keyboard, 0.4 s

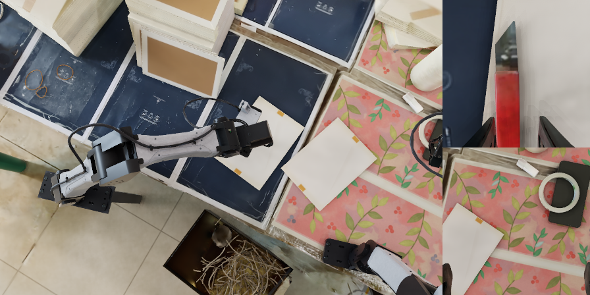R 499 751 121, 11 89 45, 97 1 -25, 98. L 53 1030 205, 16 95 28, 89 -2 -45, 33. Camera 1062, 0 99 17, 100 0 0

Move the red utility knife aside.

L> x1
